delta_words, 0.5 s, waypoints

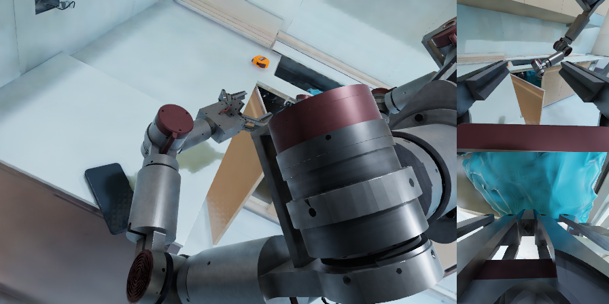R 723 807 1104, 61 54 57, 39 -84 37, 0. L 258 465 704, 67 2 75, 75 -2 -67, 81. Camera 621, 25 66 71, 94 -35 0

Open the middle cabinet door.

R right 23 up 2 away 20 tipaway 0 open 1 L left 1 down 1 tipaway 0 open 1
